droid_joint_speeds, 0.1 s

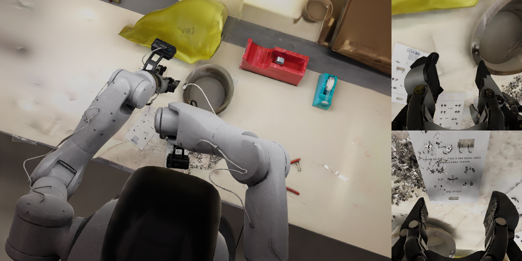R joints 6 -106 -49 -70 -102 -42 -20, 327 75 17, 0 1 -100, -22 97 1, 82. L joints 67 -74 -68 -97 59 14 -74, 467 142 97, 41 -25 -88, -19 -96 19, 46. Camera 181 -34 1454, 12 4 -99, 30 -95 0

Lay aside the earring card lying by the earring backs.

[-0.03, -0.01, -0.01, 0.03, 0.00, 0.00, 0.00, 0.31, 0.00, 0.00, 0.00, 0.00, 0.00, 0.00, 0.00, 0.62]
